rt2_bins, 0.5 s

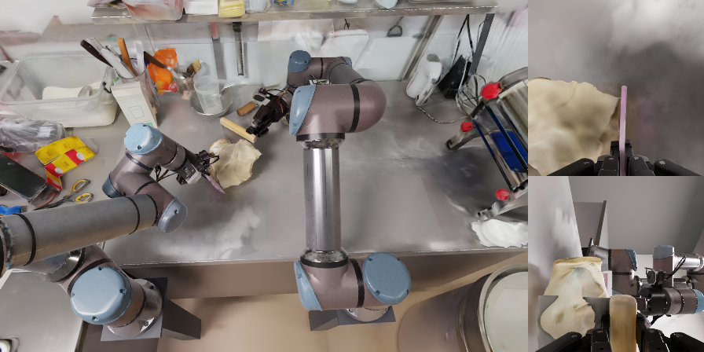R 514 -24 144, -74 68 -2, -2 1 100, 28. L 383 132 106, 24 -32 -92, -55 73 -40, 7. Camera -143 -31 923, 53 -3 -85, -6 -100 0

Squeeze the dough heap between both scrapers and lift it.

0 122 147 128 128 128 129 254 122 147 128 128 128 128 254
